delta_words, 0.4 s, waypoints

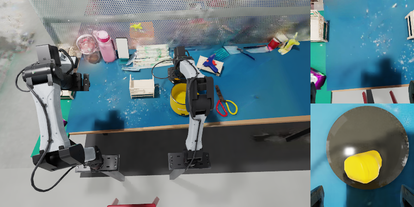R 155 871 649, 5 93 38, 100 -7 4, 82. L -318 626 419, -1 88 47, 100 1 1, 98. Camera 940, 2 88 47, 100 -2 0

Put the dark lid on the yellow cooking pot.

R right 2 down 33 away 22 tipaway 1 tipright 8 close 1
